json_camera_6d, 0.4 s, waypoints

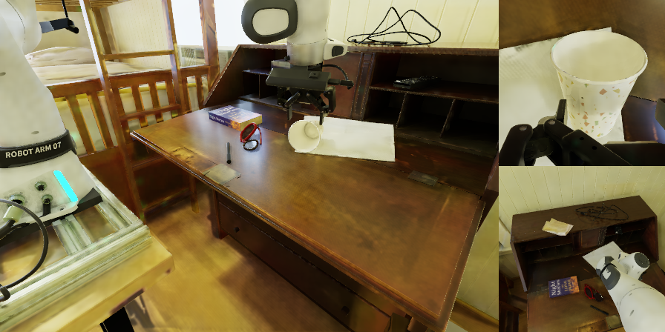R 156 -125 681, 13 73 67, -88 -23 42, 87. Camera 299, -3 -87 -49
{"arm": {"position": [0.156, -0.125, 0.681], "rotation": [-0.463, 0.643, -0.610, -0.876, -0.228, 0.424], "gripper": 0.087}}

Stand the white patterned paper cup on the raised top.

{"arm": {"position": [0.168, -0.086, 0.702], "rotation": [-0.456, 0.652, -0.605, -0.877, -0.214, 0.431], "gripper": 0.079}}
